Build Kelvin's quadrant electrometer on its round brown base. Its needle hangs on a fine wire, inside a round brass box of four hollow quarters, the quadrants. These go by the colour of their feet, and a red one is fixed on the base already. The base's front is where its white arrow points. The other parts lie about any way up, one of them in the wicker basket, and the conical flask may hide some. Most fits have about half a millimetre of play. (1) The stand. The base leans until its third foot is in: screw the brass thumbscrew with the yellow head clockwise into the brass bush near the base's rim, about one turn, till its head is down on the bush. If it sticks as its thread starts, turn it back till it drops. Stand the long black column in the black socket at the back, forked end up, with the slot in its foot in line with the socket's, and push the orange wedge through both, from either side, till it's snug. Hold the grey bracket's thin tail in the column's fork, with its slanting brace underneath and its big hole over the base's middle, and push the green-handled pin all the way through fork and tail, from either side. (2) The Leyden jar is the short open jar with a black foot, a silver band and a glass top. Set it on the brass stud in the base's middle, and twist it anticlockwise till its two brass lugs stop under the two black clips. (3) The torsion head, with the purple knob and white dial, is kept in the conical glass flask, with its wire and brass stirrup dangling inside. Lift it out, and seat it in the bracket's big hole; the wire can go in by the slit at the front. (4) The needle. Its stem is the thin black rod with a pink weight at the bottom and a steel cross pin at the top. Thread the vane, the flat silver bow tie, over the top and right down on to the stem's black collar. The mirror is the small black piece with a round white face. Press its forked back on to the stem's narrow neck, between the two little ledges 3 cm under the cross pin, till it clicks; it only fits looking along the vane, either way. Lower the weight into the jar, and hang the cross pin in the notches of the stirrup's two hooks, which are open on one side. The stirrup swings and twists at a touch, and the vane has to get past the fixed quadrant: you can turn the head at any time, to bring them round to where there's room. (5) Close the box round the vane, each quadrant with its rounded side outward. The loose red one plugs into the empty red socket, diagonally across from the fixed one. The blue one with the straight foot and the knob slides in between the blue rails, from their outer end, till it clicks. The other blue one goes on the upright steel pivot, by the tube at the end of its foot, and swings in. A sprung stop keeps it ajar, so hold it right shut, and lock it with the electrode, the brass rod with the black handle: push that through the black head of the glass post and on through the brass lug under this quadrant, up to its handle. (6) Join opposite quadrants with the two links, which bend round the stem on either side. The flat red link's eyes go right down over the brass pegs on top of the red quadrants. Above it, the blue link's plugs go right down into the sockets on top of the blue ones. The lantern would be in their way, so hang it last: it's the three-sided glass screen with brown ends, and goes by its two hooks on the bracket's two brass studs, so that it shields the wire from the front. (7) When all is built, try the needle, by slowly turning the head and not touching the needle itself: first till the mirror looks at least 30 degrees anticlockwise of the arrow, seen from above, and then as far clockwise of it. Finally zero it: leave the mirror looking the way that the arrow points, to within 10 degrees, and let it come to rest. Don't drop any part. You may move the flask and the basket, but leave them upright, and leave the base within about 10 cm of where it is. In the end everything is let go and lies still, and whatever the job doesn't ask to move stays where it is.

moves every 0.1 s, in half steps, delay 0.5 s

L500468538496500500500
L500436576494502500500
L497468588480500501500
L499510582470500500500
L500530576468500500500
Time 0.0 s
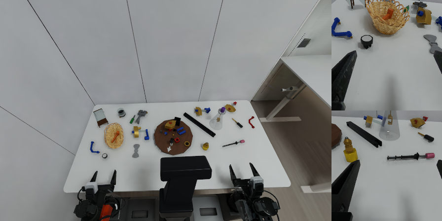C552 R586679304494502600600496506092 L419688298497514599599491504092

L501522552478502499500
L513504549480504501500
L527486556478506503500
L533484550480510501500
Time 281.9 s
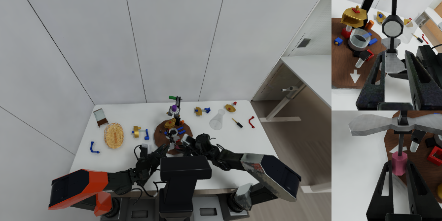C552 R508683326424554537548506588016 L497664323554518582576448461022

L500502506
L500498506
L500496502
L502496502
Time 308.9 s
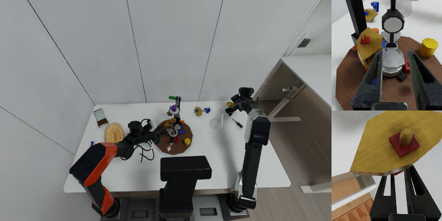C552 R616694416518569570444449565012 L496674349586524545547500411037

R463418476511512515490 L446488467505496490514
R463422474511512515490 L448488467505498490508
R458432472511512517490 L442488465505498490500
R452444465507514520490 L438486462507496490500
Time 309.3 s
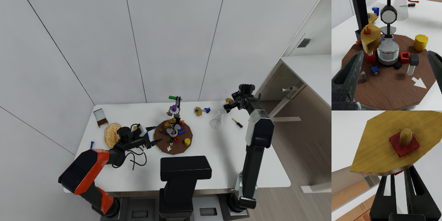C552 R610681411516567572456439567012 L486671342587517546547500412077

R458458470505512518490 L448490469504496492500
R452468467503514520490 L473496486
R446480459501518526490 L490500499
R435488452498518530490 L498498500
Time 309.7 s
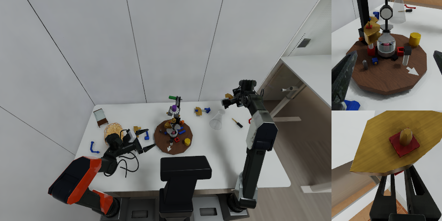C552 R604668407516565575470431566012 L476669335588510547547499412091

R433488448500520530490
R433486448500520528490
R431486446501518526490
R454488465501510516490
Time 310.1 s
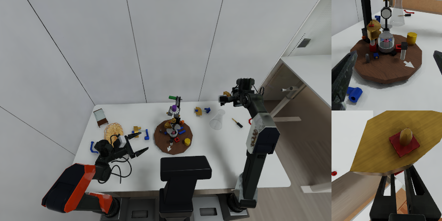C552 R596661401515565574489426567012 L468667330587505548548499413091

R454490465501510516490
R448492457501520524490
R454496465499512516490
R450492465501510514490
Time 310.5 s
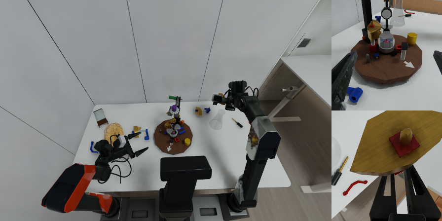C552 R584660392513569572516427567012 L468667330587505548549499413091

R446494457501520522490
R452496465499510516490
R450494465501510514490
R446494459501520522490
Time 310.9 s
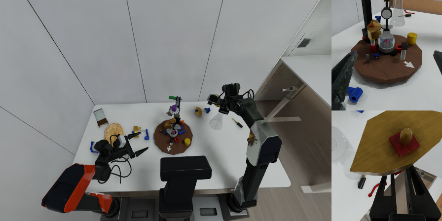C552 R575659385511570571533430564012 L468667330587505548549499413091

R452496463499510516490
R450494463503510514490
R446492459505520520490
R450496463501512516490
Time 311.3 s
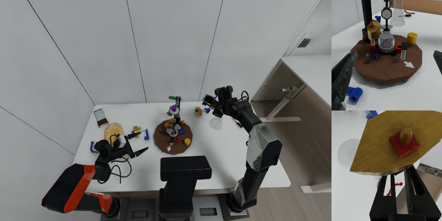C552 R567657379511571570548435558012 L468667330587505548549499413091

R448494463501510516490
R444494459505518520490
R452496465503512514490
R448496463503510514490
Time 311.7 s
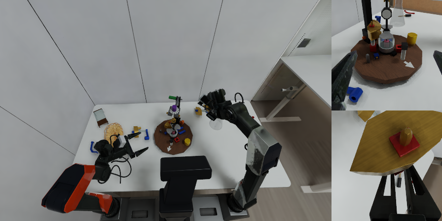C552 R559656373511571570565442549012 L468667330587505548549499413091

R442496459505518520490
R448500465503510514490
R446504465503508514490
R442502459505518520490
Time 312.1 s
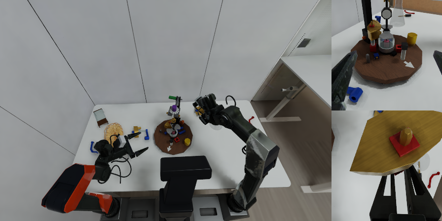C552 R550655366510571570577450540012 L468667330587505548549499413091

R450502465503510514490
R448516467503508514490
R446530463505516520490
R456528467503508512490
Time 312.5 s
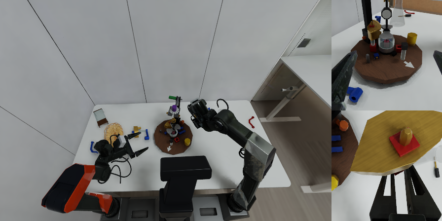C552 R541654359509569571587459529012 L468667330587505548549499413091

R462542472502504506490
R465558474503508510490
R466570470503506512490
R468568468503506512490
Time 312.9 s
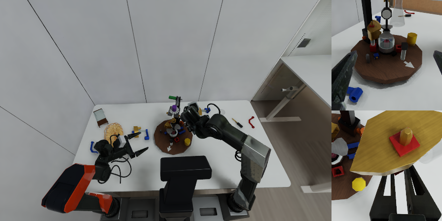C552 R533654353507567574595473516012 L468667330587505548549499413091

R472566470503508512490
R470566472505508510490
R481546481502504504490
R479552481502504504490
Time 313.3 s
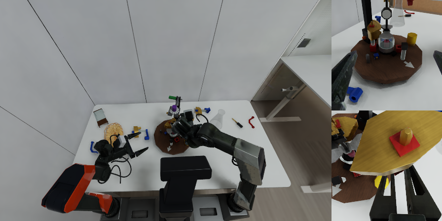C552 R525663348505566575598482509012 L468667330587505548549499413091

R475556483503508510490
R475562481502506508490
R479554483502504504490
R482534501
